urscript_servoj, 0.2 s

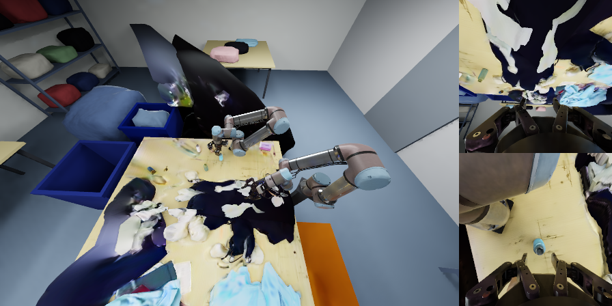R joints 39 -133 148 -104 -90 19, 223 -450 118, 0 0 -100, 93 35 0, 59. L joints 27 -86 130 -190 -69 -12, 463 -25 273, 67 -54 -51, 63 78 1, 66. Camera 751 66 1152, -46 -34 -82, -59 80 0
servoj([0.6811, -2.3207, 2.5776, -1.8206, -1.5643, 0.3272]) # right
rq_move(83) # right
servoj([0.4669, -1.4979, 2.2607, -3.3147, -1.2113, -0.2154]) # left
rq_move(62) # left

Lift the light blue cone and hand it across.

servoj([0.7068, -2.3354, 2.6186, -1.8480, -1.5640, 0.3529]) # right
rq_move(82) # right
